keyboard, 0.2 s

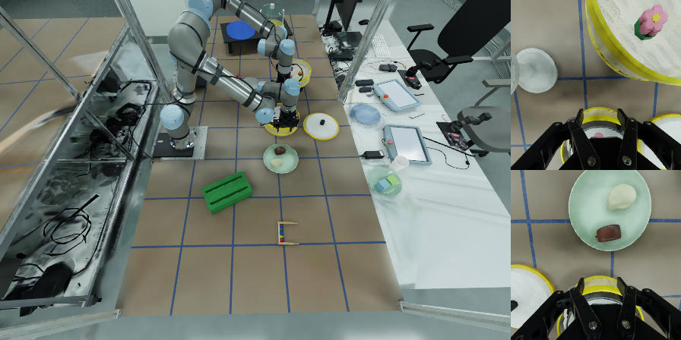R 159 916 781, 0 100 0, -100 0 -2, 71. L 157 892 1055, 0 100 1, 100 0 -1, 71. Camera 998, -1 87 49, 100 1 0

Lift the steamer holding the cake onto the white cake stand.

R> x1 L> x1
